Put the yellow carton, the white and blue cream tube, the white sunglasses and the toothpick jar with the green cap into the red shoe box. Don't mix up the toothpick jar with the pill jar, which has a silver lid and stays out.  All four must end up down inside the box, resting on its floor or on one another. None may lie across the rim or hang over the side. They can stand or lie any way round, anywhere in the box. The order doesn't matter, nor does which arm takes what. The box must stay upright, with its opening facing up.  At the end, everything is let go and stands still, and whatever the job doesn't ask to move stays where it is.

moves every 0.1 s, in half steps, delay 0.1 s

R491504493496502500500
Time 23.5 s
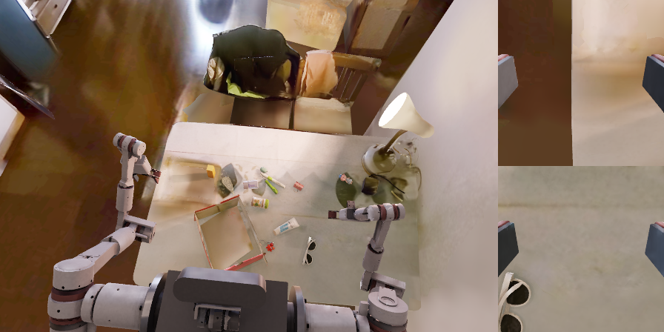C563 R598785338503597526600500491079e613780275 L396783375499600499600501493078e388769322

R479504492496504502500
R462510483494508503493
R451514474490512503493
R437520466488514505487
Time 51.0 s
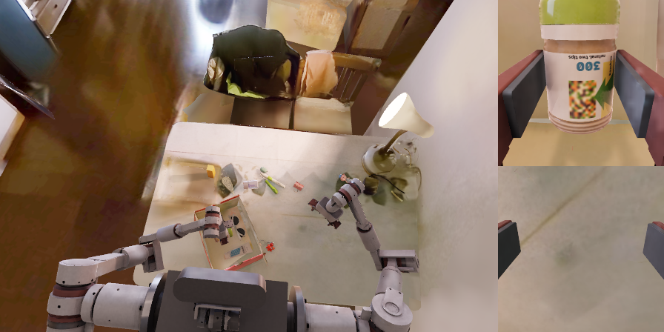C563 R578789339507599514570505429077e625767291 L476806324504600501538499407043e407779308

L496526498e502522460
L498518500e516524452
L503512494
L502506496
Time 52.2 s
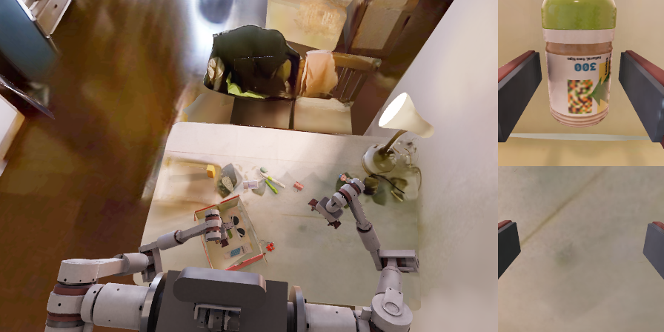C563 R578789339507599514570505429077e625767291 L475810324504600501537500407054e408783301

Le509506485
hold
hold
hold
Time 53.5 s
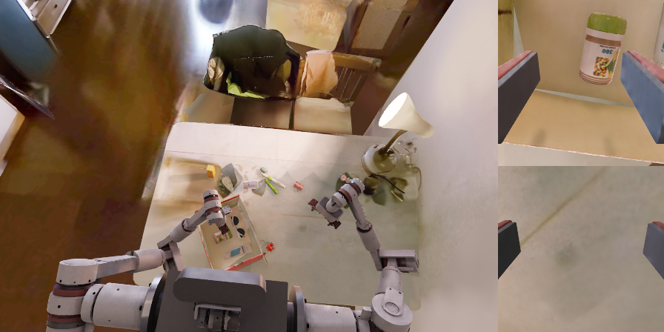C563 R578789339507599514570505429077e625767291 L472785337503600501560499420055e426773309

L479478624500458498500e469456577
L475490625498458502500e459452582
L470496629498460504500
L474500627498458502500
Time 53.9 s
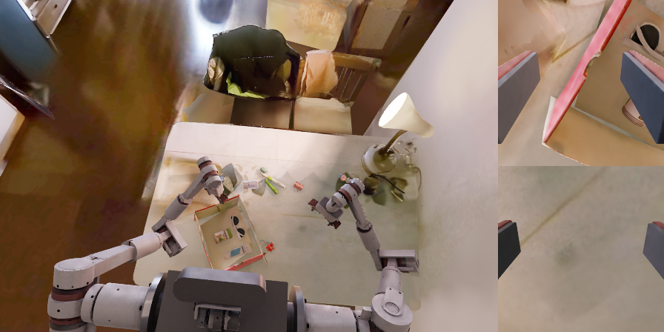C563 R578789339507599514570505429077e625767291 L468783364502600501582499442055e422764323

L474502627498458500500
L475508617498462500500e465446557
L478514608500464502500e463446556
L476518593500470504500
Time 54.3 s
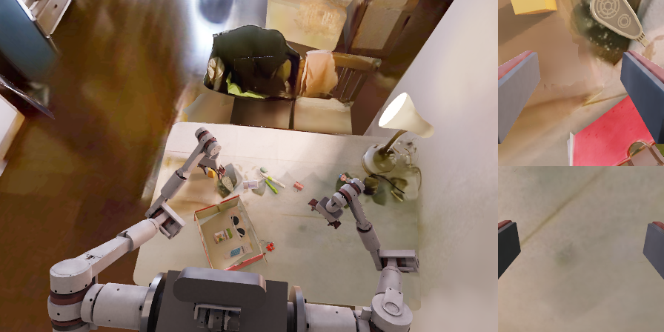C563 R578789339507599514570505429077e625767291 L463785390501600500595499469055e418754333

L483520572498474502500
L488518549498480500500
L491516535500486500500e482480518
L496510518500494500500e481488512
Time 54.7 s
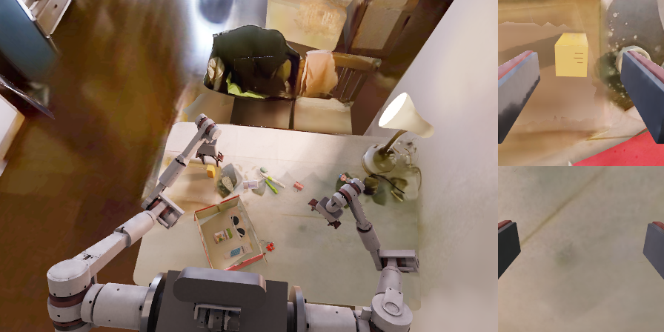C563 R578789339507599514570505429077e625767291 L461789402502600500599498485055e416748338

L494502505
hold
hold
L497512492502506502500
L493526487502512502500
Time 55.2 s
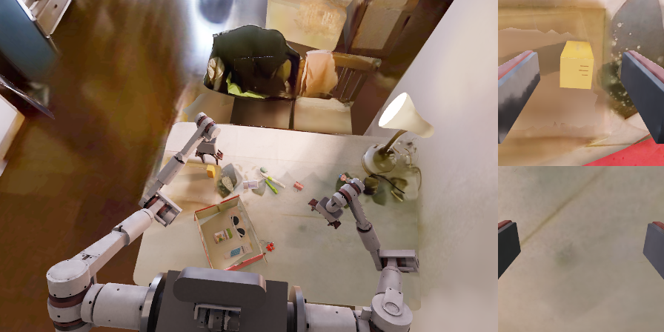C563 R578789339507599514570505429077e625767291 L461789403501600501599499483055e414748339

L493538485500508500500
L493546485
L497540488e475518492
L497534492e474510496
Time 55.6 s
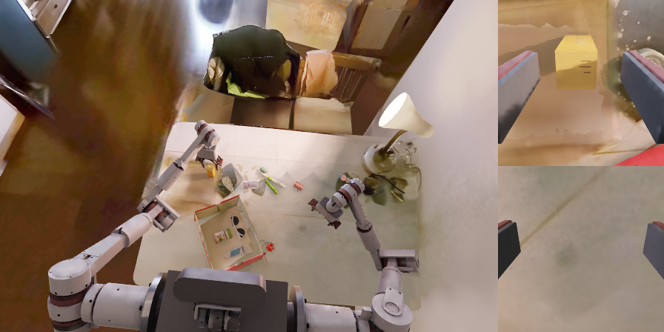C563 R578789339507599514570505429077e625767291 L460799399501600500598499480055e411753336

L494524497
L498516500
L500510500500502500466
L500504498500502500466
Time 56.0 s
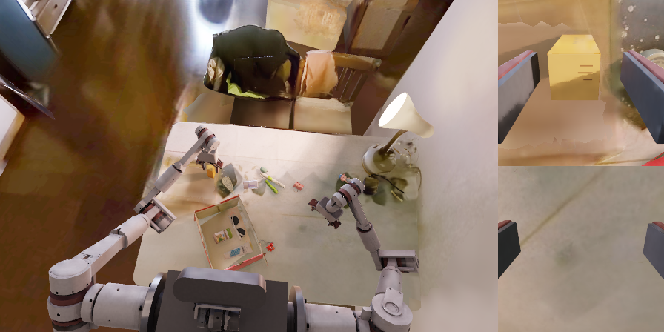C563 R578789339507599514570505429077e625767291 L459802399501600501598499479045e408754336

L500500500500500500476
L500500500500500500494
L500500500500500500494
L500500500500500500494
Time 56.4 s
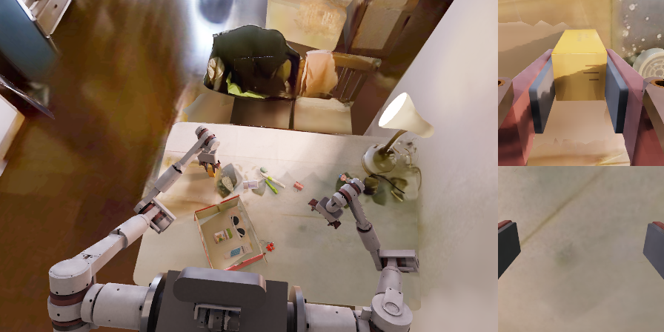C563 R578789339507599514570505429077e625767291 L459802399501600501598499479027e408754336

L498500500500500500504
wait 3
L500484500
L500468500
L502450500
L502432500
L505424489
